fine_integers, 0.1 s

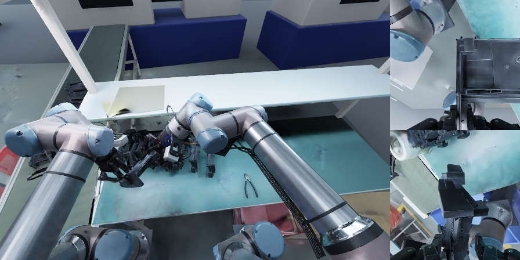R 249 154 388, -28 67 -69, -50 -72 -48, 50. L 184 212 381, -46 -58 -67, 86 -47 -19, 15. Camera -49 -9 926, 64 -3 -77, -5 -100 0
24907,15428,38836,-23591,5214,6019,4996,18419,21197,38136,22321,14498,-11172,1540

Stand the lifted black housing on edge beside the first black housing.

24520,16141,38017,-23578,5230,6057,5045,18434,21188,38154,22327,14493,-11173,14
